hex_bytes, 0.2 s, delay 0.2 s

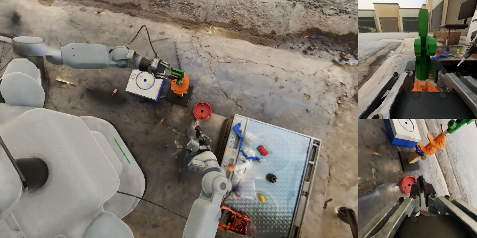R 90 951 52, -14 65 74, 45 -63 64, 8. L 0 901 302, 95 0 -31, -31 0 -95, 26. Camera 1253, 0 99 11, 100 0 0

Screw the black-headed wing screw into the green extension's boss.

9018AE8908B1738524FFF800800800800800800FFF
